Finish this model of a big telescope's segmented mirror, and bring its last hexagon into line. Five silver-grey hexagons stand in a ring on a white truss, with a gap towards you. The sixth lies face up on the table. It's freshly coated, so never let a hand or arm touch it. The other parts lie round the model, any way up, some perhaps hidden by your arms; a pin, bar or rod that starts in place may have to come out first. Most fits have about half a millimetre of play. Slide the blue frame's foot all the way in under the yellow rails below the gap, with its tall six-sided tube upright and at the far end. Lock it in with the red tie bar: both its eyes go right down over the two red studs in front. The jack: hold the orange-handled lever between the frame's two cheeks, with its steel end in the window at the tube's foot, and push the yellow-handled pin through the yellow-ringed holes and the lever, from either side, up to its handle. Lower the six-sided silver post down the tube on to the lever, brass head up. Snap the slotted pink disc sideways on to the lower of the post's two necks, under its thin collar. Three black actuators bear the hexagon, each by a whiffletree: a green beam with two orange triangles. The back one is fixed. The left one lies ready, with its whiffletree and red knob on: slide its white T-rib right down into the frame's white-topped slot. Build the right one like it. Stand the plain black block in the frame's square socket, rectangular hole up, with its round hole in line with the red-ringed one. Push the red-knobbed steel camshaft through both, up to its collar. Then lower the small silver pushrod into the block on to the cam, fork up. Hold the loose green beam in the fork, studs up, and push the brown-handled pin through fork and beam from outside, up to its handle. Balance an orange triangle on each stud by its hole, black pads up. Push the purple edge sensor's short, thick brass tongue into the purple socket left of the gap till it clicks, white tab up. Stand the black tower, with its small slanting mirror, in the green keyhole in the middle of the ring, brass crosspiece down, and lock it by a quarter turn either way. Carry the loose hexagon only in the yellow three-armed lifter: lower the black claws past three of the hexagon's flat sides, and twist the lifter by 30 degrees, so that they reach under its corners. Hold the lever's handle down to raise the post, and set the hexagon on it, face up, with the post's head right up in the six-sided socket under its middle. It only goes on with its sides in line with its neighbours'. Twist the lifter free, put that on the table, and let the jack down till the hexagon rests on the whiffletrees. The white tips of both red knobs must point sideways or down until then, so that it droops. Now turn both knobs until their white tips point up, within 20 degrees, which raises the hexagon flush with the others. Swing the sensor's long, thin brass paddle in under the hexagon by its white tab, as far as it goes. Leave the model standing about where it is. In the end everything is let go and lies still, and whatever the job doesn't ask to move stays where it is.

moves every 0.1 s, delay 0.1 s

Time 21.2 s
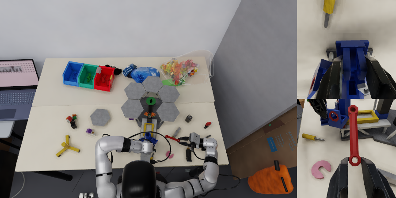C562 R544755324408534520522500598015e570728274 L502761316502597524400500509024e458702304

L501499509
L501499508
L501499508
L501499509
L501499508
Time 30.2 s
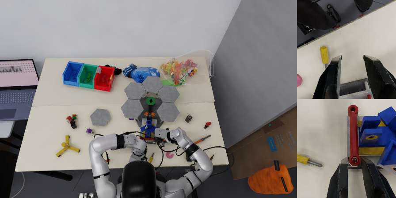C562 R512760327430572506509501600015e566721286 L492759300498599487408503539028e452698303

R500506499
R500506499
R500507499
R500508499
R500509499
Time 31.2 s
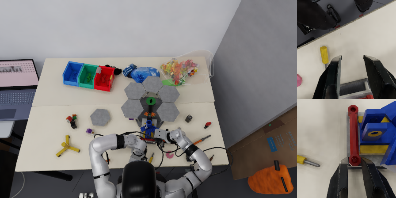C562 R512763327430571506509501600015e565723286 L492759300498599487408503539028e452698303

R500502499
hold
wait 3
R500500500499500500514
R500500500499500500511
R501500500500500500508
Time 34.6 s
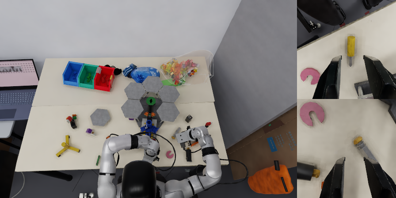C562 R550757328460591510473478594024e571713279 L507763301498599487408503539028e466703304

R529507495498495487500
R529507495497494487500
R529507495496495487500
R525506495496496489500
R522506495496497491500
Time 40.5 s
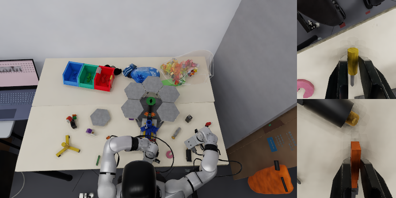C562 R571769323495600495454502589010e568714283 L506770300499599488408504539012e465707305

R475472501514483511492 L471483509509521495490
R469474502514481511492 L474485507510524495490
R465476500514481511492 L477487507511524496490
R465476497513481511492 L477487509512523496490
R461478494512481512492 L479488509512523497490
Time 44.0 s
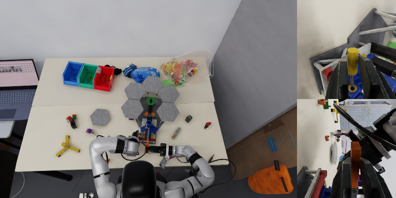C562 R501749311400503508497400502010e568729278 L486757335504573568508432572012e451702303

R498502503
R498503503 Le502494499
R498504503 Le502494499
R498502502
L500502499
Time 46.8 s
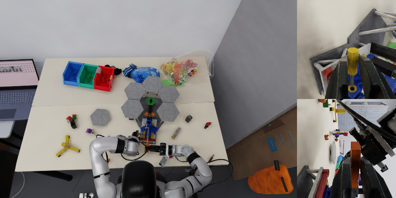C562 R501751313400500508500400499010e567731279 L486757335504573568508432572012e451700303

R500508499
R500509499
R500509498
R500510498
R500511498
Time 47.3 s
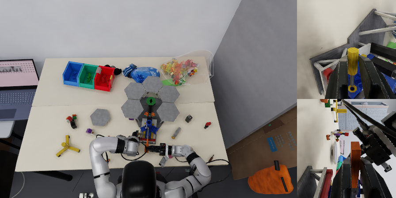C562 R501753313400500508500400499010e566732279 L486757335504573568508432572012e451700303

R500511499
R500509501
R501506503
R501503505
R501502505
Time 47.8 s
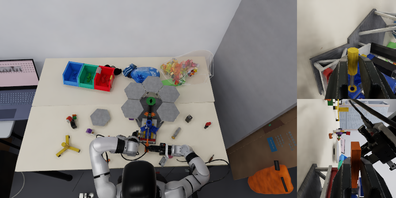C562 R501756314400500508500400499010e564734280 L486757335504573568508432572012e451700303

R501503506
R501503505
R501503506
R501502506
R501503506
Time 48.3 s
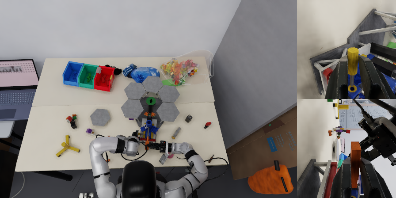C562 R501756317400500508500400499010e563734282 L486757335504573568508432572012e451700303

R500503502
R500503500
R500502499
R500502499
R500502499
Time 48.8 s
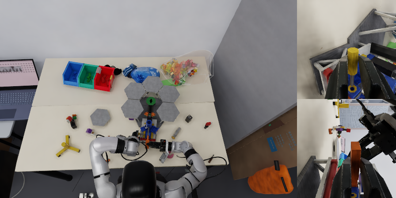C562 R502756319400500508500400500010e562734284 L486757335504573568508432572012e451700303

R499502499
hold
hold
hold
hold
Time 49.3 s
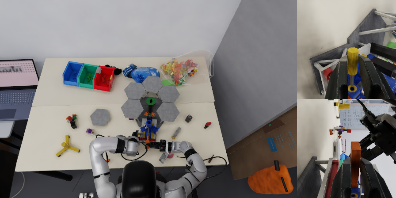C562 R501756318400500508500400500010e562734284 L486757335504573568508431572012e451700303

hold
L501499500501500499490
L501499500502500498490
L502499500
L503500499
L503501499
L504501499
L505500500
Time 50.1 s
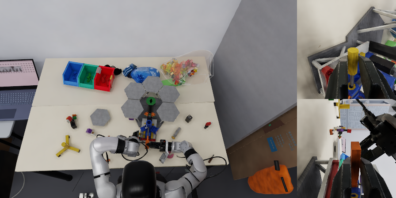C562 R501756318400500508500400500010e562734284 L487757335505571570508430571012e452701303

L504500500
L504500500
L504500500
L504500500
L502499500
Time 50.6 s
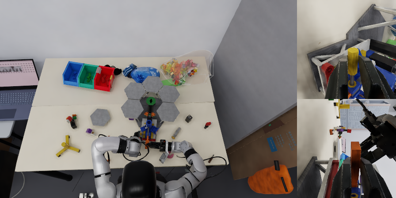C562 R501756318400500508500400500010e562734284 L488757334505572570508430571012e453701304

hold
hold
hold
R500500500499501501492
R499501499499502501492
hold
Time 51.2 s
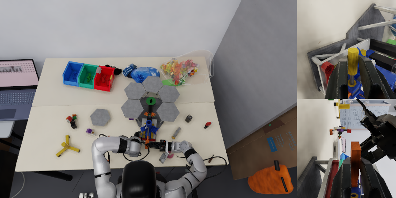C562 R501757318400500508500400500010e562734284 L489757334505572570508430571012e454701304

hold
hold
R500498500
hold
hold
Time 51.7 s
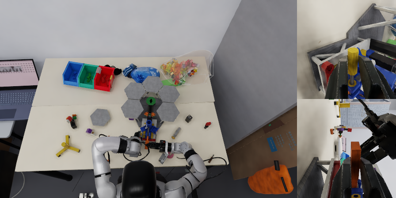C562 R501757318400500510500400501010e562734283 L489757334505572569507430571012e454701304

hold
L502500500
L503500500
L504500500499500500490
L504500500
L505500499
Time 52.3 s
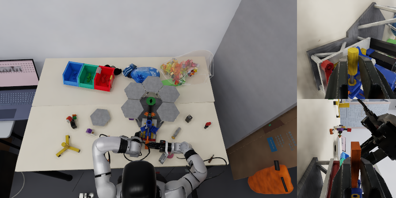C562 R501757318400500510500400501010e562734283 L489757334505572569507430571012e454701304

L505500499
L504499500
L504499500
L506499500499500500490
L507499499
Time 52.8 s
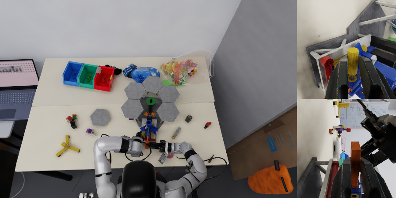C562 R501756318400499510501400501010e562734283 L491757334506572569507431572012e456701304

L508499499
L508499499
L506499500
L503499500
L502499500
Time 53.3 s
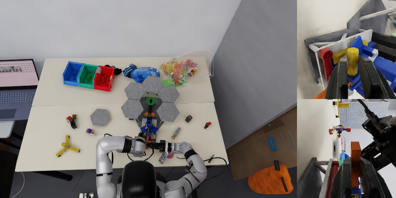C562 R501756318400499510501400501010e562734283 L494757334506573568507431572012e459702304

L502499500
L501499500
hold
hold
hold
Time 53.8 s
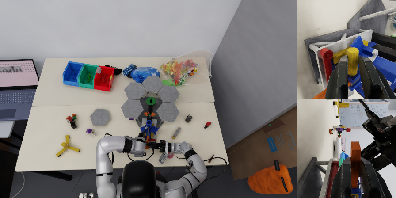C562 R501756318400499510501400501010e562734283 L494757334505573568507431572012e459701304

R500500500500500499514 L501500500500500500514
R500500500500500499510 L501500500500500500510
R500500500500500500507 L500500500500500500507
hold
hold
hold
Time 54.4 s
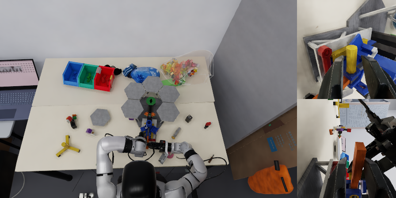C562 R501757318400500509500400501019e562734283 L495757334506572569507431572022e459701304

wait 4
R505500500 L499497496
R511500499 L499493493
R514501498 L500489490
R515501498 L500488490
R515502497 L500488489
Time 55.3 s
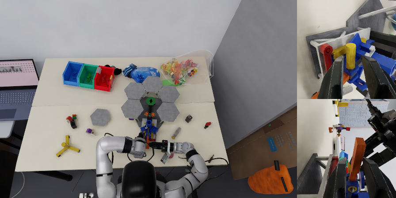C562 R504756318401499510501400501019e563733283 L494754332506572569507431572022e459699304

R516502497 L500489488
R512498500502500491517 L499489489494495497511
R509494504505501484517 L498489491488490493511
R505490505507501480509 L500490490485486489506
R502488506508501481500 L502490489485486488500
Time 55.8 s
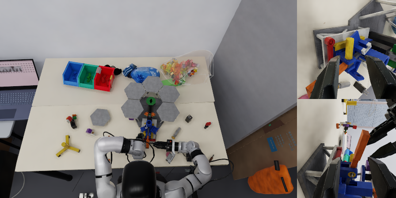C562 R511756319401512511488401497035e566728281 L494749328504577564499436577032e458694302

R503492506507503480500 L505491486485486487500
R503494506507504480500 L506490485485485487500
R504497507506505480500 L508490484486485486500
R504499507506505480500 L508490485486485486500
R506501509505507481500 L510489485487485485500
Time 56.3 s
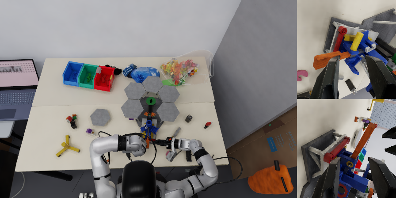C562 R513754321411541518456411488035e570720279 L495745322507588548471456585032e454690300

R508503510505508480500 L512488485487484485500
R510505511505510481500 L515487484487484485500
R512507512504511481500 L515486485487485484500
R514508513504512481500 L516485486487485484500
R515509513503513481500 L518485486488485484500
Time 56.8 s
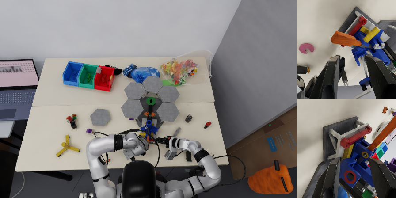C562 R517756325430564532430429489035e572715277 L500740316517592534445480581032e452687298

R517510514502514482500 L520484486487485484500
R519510514501515482500 L520483488487485484500
R520510514501516483500 L520482488487486484500
R520509513501517483500 L521480489487485484500
R522508512500518484500 L520479490486485484500
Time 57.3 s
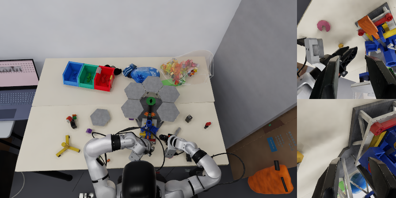C562 R524761331458578546413451503035e571715278 L507734311532592524428508569032e450686297

R522506512499518484500 L520480490485486485500
R523505510498518485500 L518480492484486485500
R522504509498518485500 L518479493484486485500
R524503507497519486500 L515479494483487485500
R523501507497519486500 L514480494483487486500
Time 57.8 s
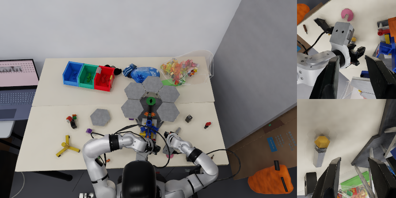C562 R533763336489585552408472527035e569717282 L514726307547588513420535548032e449685296

R524500505495519486500 L511480495482488486500
R524499504495519486500 L510482496481488486500e493508503
R523500502493519486500 L507482498481488486500e491510503
R522501500493519486500 L505481499481489487500
R515501499495513490500 L501481501482489487500
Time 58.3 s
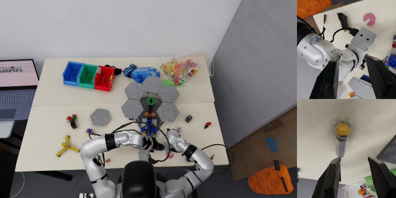C562 R541763338519588544415492552035e566719287 L518720306561579502423559522032e446688296

R511500500498507494500 L499482502481489486500
R506498501500502497500 L495484505481489486500
R503498502 L493485504481490486500
R502498502 L489486507482489486500
R502498502e500491502 L485486509483489485500
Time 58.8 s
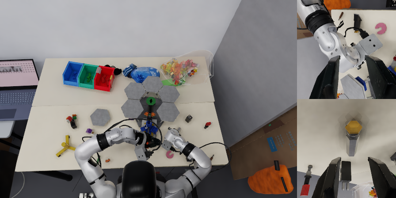C562 R544764337528588539419500559035e564720289 L515714308575566495434575492032e439691294

R501498502e500490502 L480489510484489485500
R501502499 L477490510485489485500
R499503498 L471492511486488486500
L469494510487488486500
L479495505491492490500
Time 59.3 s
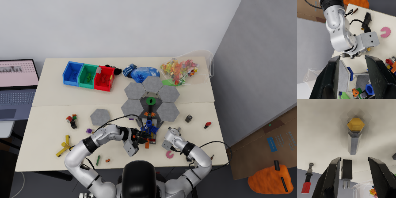C562 R544763338530587539420501560035e564718289 L503712314587549500455581463032e428696288

L482497502494494492500
L482498502495494493500
Re500491502 L479500503494493493500
Re500491502 L489499501496497495500
L492500500497497496500
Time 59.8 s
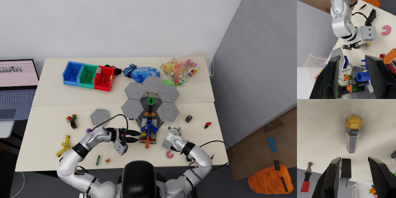C562 R544762338530587540419500559035e564717289 L493712316591540507468581451032e422699280

R500504498 L492500500497497496500
L490501500497496496500
L494499499497498496500
L495499500498498497500
L495500500498498497500
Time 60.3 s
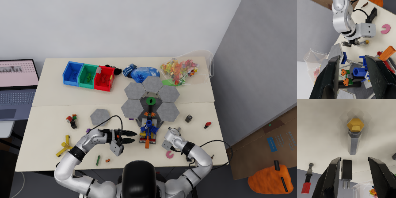C562 R544763338530587539420501559036e564715290 L489713316592538510472581449032e420699276

L493500500497497497500
Re500493501 L493500500497498497500
Re500492501 L495500500497498497500
L497500500498499497500
R500502498
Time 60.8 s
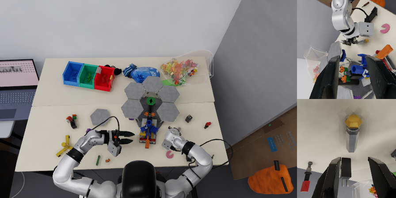C562 R544763338530587540420500559036e564714290 L486713316592537512475581446032e419700274

R500500499
L500498501
L500498501
L500498501
hold
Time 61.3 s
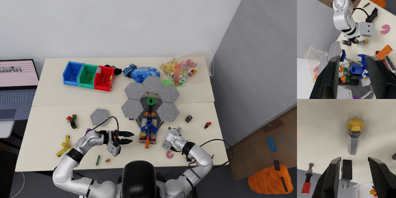C562 R544763338530587539420501559036e564714290 L486713315593535512476581446032e419700273

hold
hold
hold
R502507504
R504515507
R504513506
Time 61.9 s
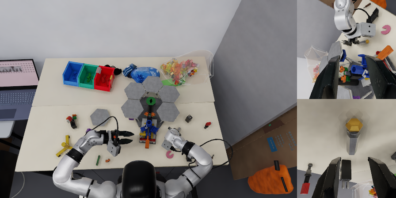C562 R544764338529587539419500559036e564714290 L486713316593535512477580445032e419700273

R506513505
R506513505
R506514505
R505512505
R504510504
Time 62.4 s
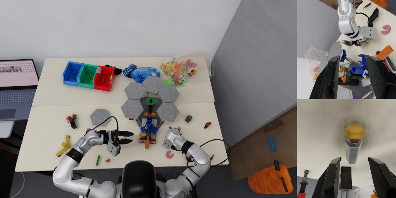C562 R546770341529587539420500560036e562716291 L486713316593535512477581445032e419700273

R503509503
R504508502
R504509502
R504509502
R503506502
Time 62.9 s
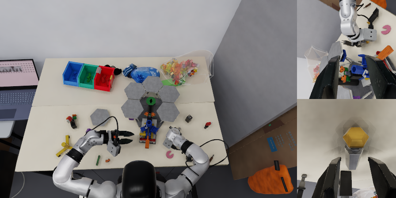C562 R547773342529587539420500560036e561718292 L486713316593535512477581445032e419700273

R502504501
R501502500500500500465
R500502499500500500465
R501502499500500500479
R501502499500500500482
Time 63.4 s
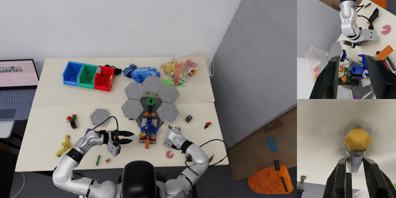C562 R547774343529587539420500560020e561718292 L486713316593535512477581445032e419700273

R501501499500500500481
R501501499500500500481
hold
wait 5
R500495499 L505502500501500501500
R500489499 L510504500
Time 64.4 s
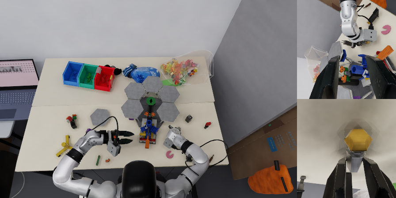C562 R547774343529587540420499560020e561718292 L486713316593535513478581445032e419700274

R499483500 L512506500
R497478503 L512505500
R488475493499498506490 L508503500
R479475482497497511490 L504502500
R477477479497497512490
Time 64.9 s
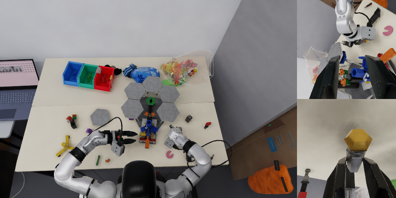C562 R548768340527589538420499560020e563715290 L490714316593535513478580445032e420700276

R472478478497495514490
R469478476496494515490
R472478477496495514490
R470480476495494515490
R468480475495494516490
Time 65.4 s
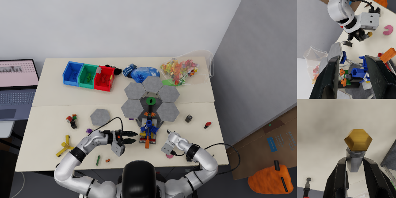C562 R538760329508595532417488555020e568710285 L490715316593535513477581446032e420700276

R472482479496495514490
R469482479495494516490
R467480480495493518490
R473483484496494515490
R471483486497494516490
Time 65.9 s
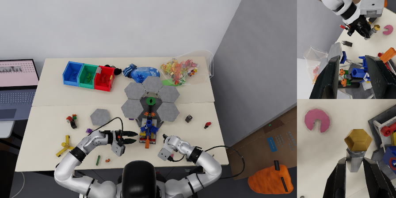C562 R527753319486596523417476551020e570706281 L490715316593535513477581446032e420700276

R468481487497494518490
R465477489497494522490
R464476492497494523490
R466474497498495524490
R468474501498496524490
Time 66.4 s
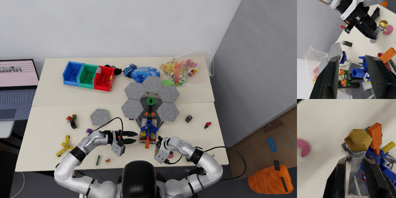C562 R515746314459590515423456546020e570705280 L490715316593535513477581446032e420700276

R470473505498496525490
R471471507499497525490
R474470510500497525490
R475469511501498524490
R477469514502498525490
